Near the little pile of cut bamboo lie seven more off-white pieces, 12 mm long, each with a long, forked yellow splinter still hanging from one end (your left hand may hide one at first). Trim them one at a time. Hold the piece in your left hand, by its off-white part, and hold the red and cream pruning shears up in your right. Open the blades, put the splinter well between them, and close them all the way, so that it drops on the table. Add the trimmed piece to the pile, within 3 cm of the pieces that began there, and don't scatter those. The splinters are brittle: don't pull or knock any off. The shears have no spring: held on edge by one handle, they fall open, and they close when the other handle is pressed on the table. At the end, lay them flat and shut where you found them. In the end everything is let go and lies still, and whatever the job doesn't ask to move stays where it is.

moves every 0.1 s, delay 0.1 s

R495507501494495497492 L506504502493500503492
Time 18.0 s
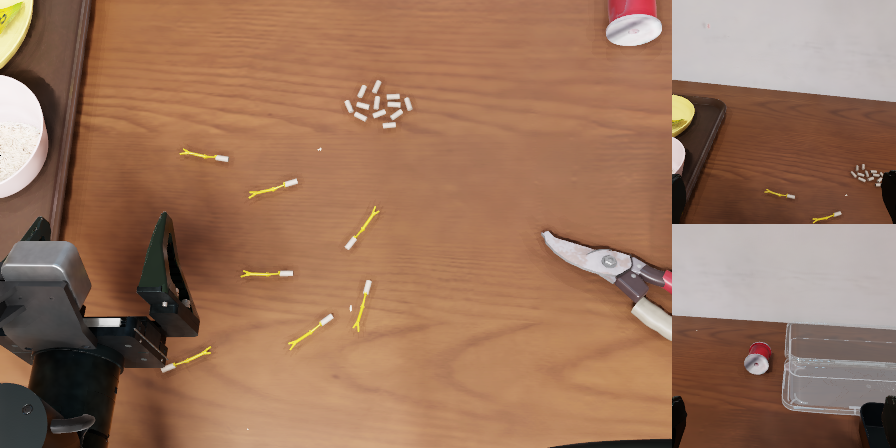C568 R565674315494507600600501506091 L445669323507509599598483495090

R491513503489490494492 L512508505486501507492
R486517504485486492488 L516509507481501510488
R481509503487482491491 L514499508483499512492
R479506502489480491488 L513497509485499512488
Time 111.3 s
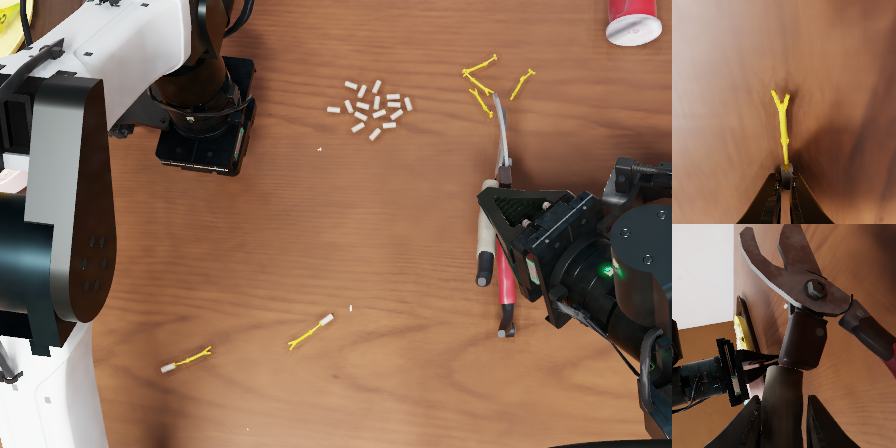C568 R510701331437536569517593467020 L453721357500600501512499599004

L500503498
L500503498
L500496498
L500489498
L500478500
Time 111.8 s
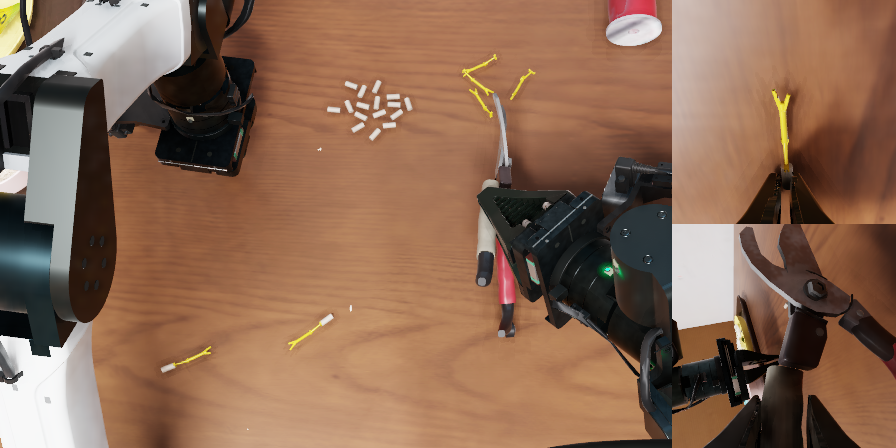C568 R510701331437536569517593467020 L453721356500600500513500599004

L501468504
L502458512505500500500
L502451516507500499500
L502457516508523498500
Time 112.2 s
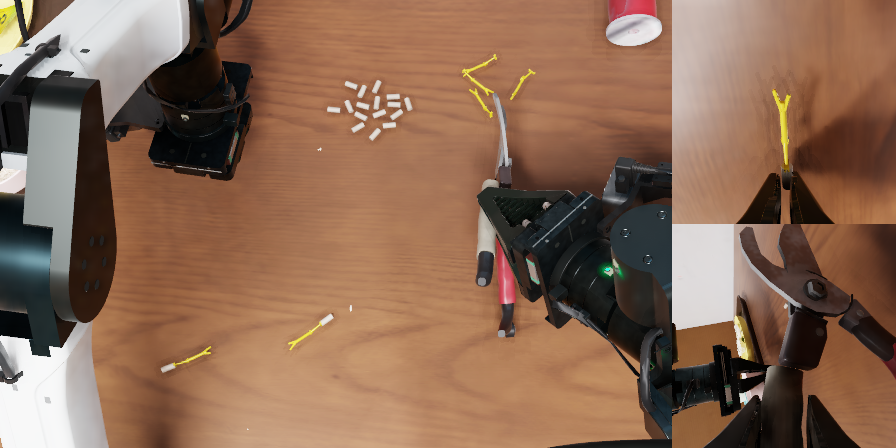C568 R510701331437536569517593467020 L452717352499600492513508599004

L502465516510545497500
L502472514509564496500
L501474512508573496500
L501475512508578496500
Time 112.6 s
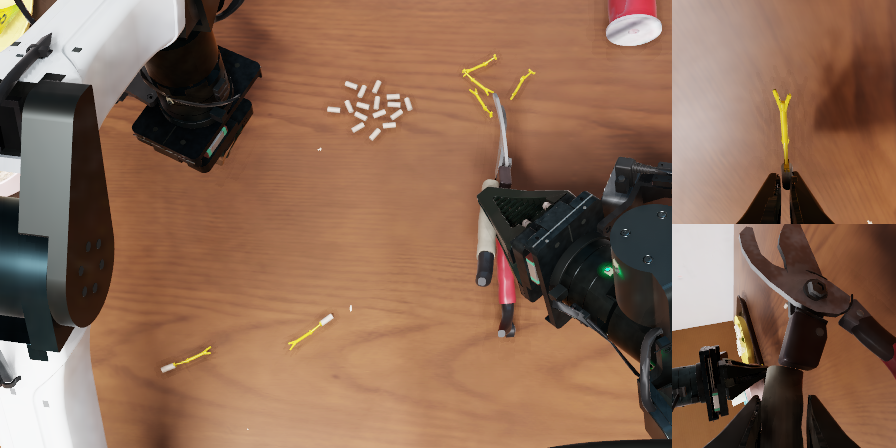C568 R510701331437536569517593467020 L454714354499600493559506581004

L501475512508580496500
L501475512508581496500
L501475512508582496500
L501475512508582496500
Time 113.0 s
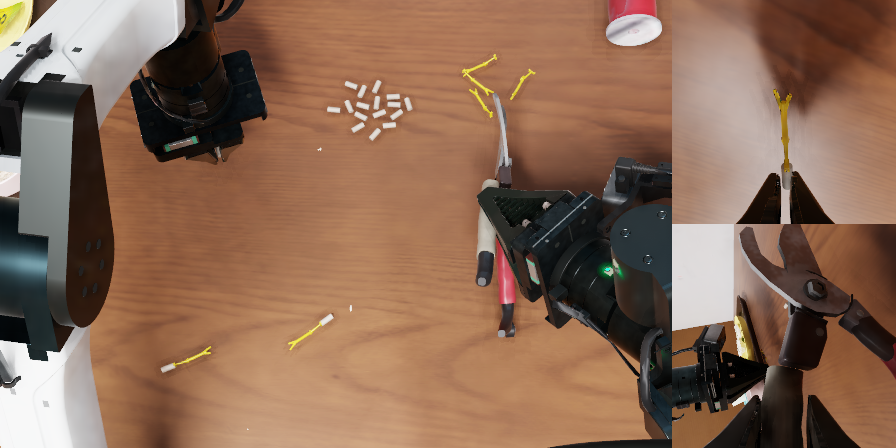C568 R510701331437536569517593467020 L456714353500600492599502515004

L500475512507582496500
L500475512507582496500
L500475513508582496500
L515476516509564496500
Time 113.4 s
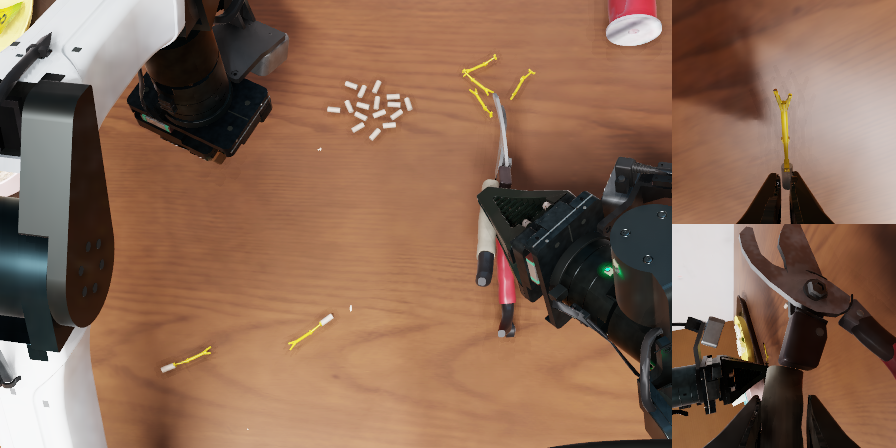C568 R510701331437536569517593467020 L456714351499600491580495440004

L530476519510546496500
L542476521511530496500
L550478520510523496500
L548482517508516496500
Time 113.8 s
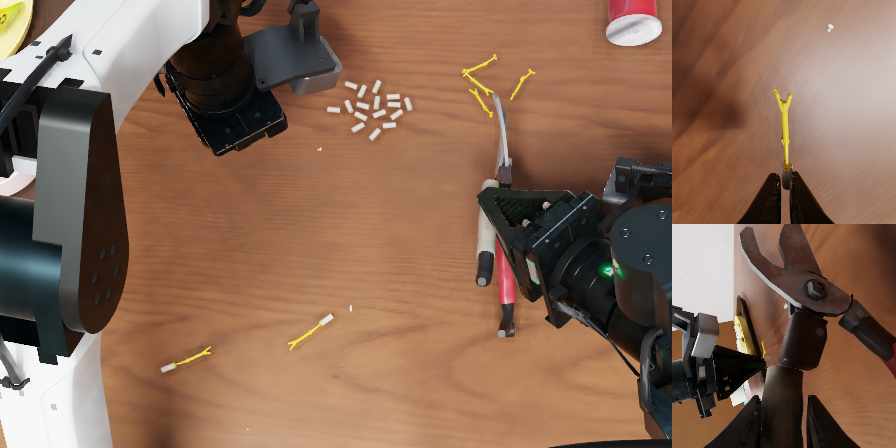C568 R510701331437536569517593467020 L465711352499600496549497413004

L547486517507513496500
L547488515506512497500
L547488514506511497500
L548486515506511496500
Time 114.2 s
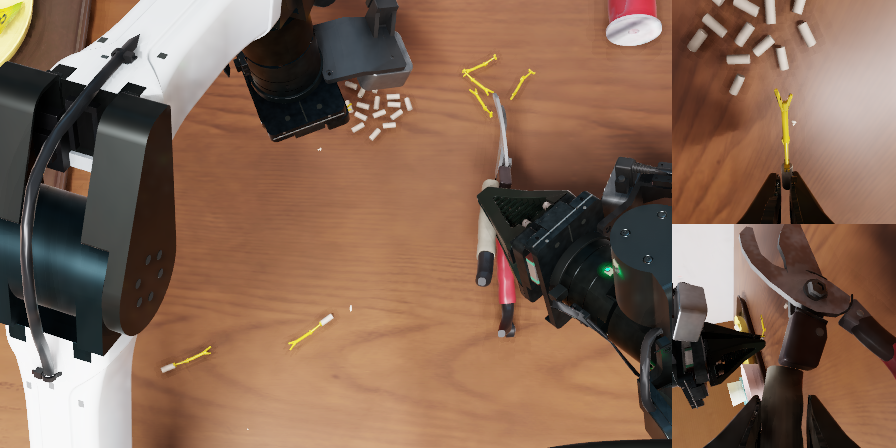C568 R510701331437536569517593467020 L479711356501600500537500407004

L548486514506511496500
L546487514506511496500
L533487510505507496500
L529487508505508496500
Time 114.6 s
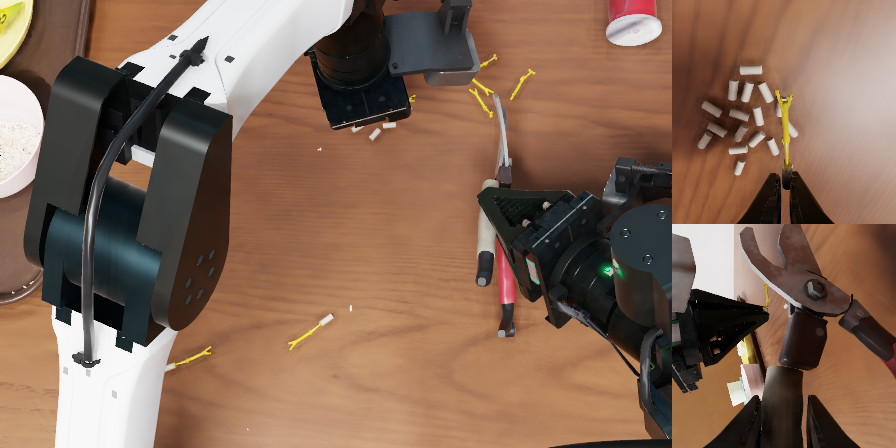C568 R510701331437536569517593467020 L491711358502600503526502404004

L527487508505508496500
L529487508505509497500
L527488506505508497500
L523488506505508497500
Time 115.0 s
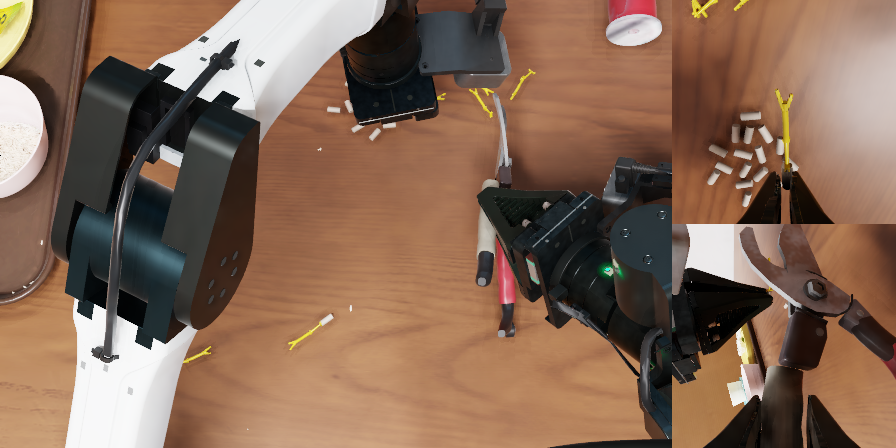C568 R510701331437536569517593467020 L497711358503600504519503402004

L520487506505508497500
L519487507505508497500
L519487507505507496500
L517487507505505496500
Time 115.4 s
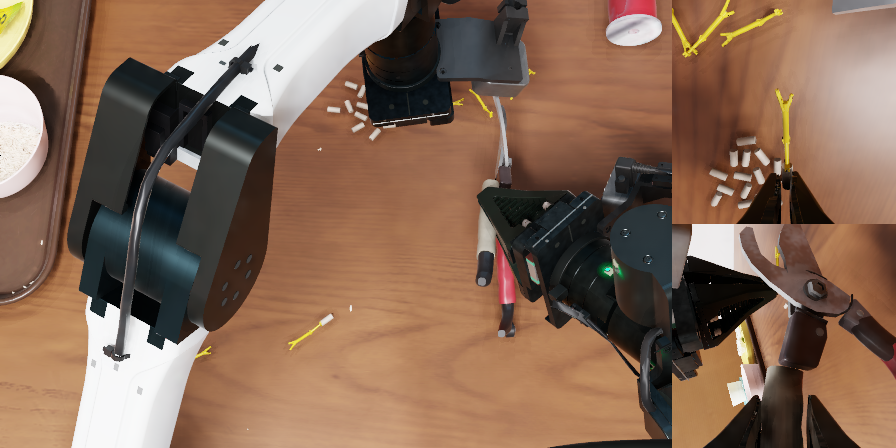C568 R510701331437536569517593467020 L499712358503600504513504401004

L517487507504504496500
L519488508504503496500
L519488507504502496500
L516487504504501497500
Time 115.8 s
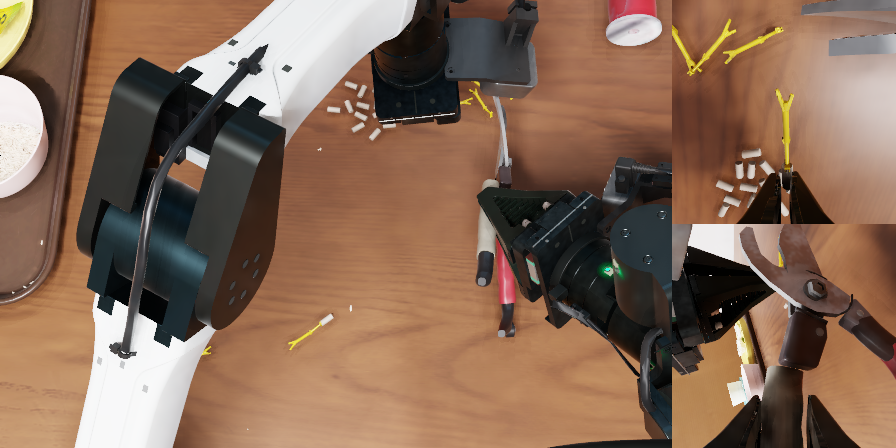C568 R510701331437536569517593467020 L501712359504600505510505401004

L513486504504501497500
L512485505504501497500
L511485505504500497500
L511485506504500497500
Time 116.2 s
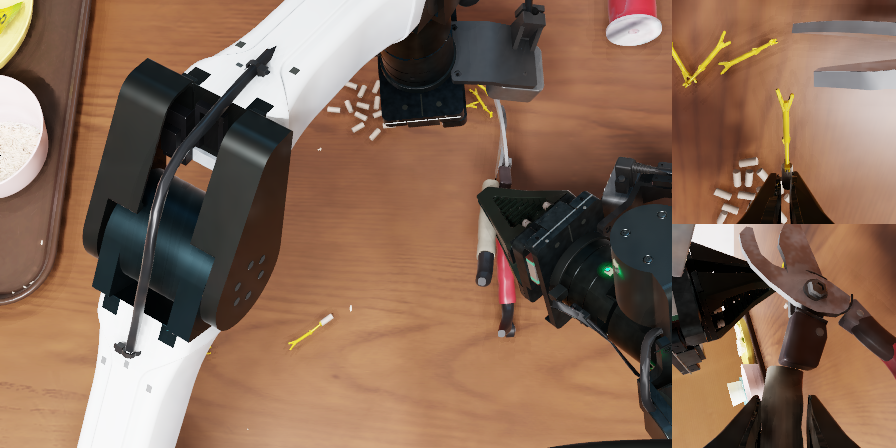C568 R510701331437536569517593467020 L502712359504600505509505401004

L509488504503500497500
L506490503502500498500
L503493501
L502494501
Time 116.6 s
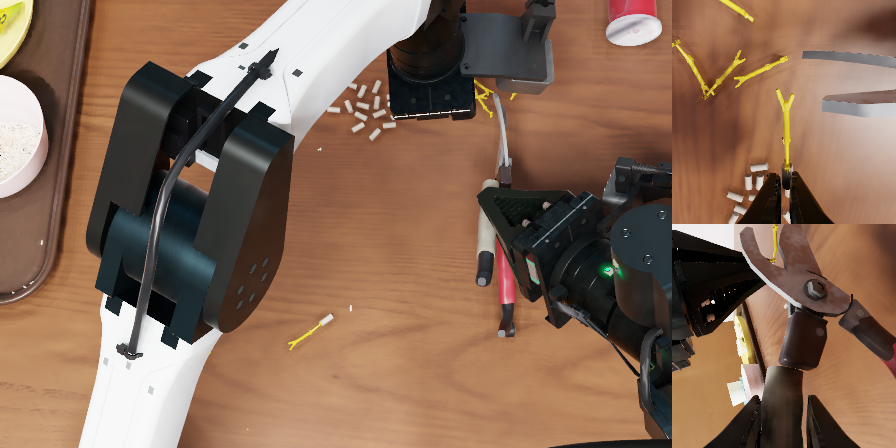C568 R510701331437536569517593467020 L504710360506600508509507401004

L501496500
L501496500
L500496500
L500496500
L500496500
L500496500
L500496500
L500496500
L500497500
L500497500
hold
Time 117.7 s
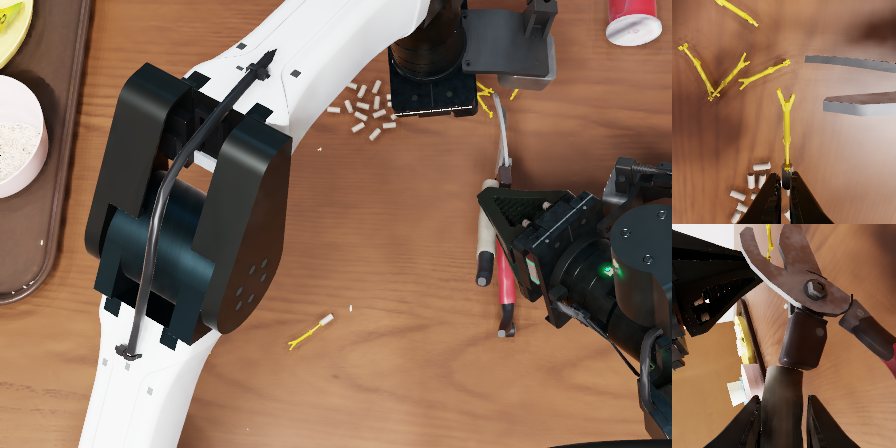C568 R510701331437536569517593467020 L505709360506599508509507401004

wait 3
L502501498499500498500
L505501497498500496500
L508501494497501494500
L510501493496501493500
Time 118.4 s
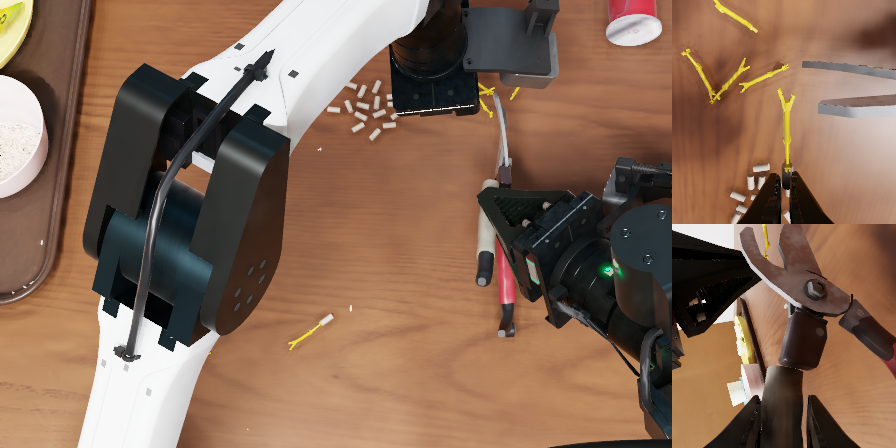C568 R510701331437536569517593467020 L506709359509599507509506401004

L508502494496501495500
L508503494496501495500
L508503494496501495500
L508502494496501495500
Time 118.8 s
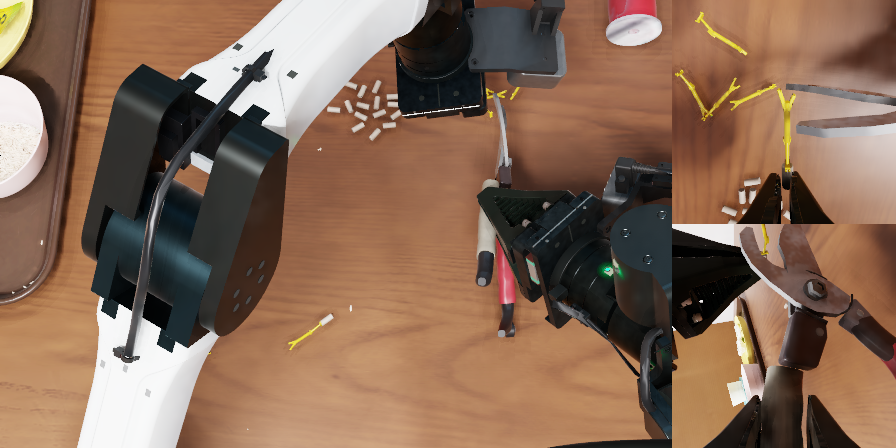C568 R510701331437536569517593467020 L509708357515599504508502400004

L509502494496501494500
L509502494496501494500
L507502496497500496500
L504503497498500497500
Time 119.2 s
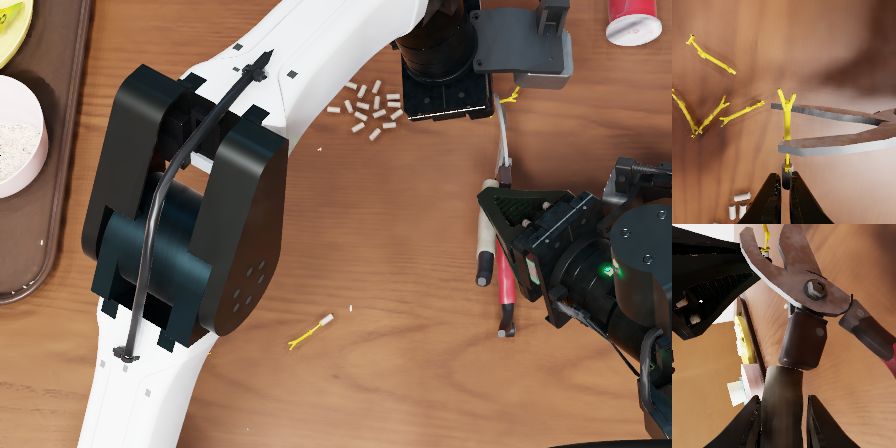C568 R510701331437536569517593467020 L511707356520598500508499400004

L502503498
L501503499
L500504499
L500504499
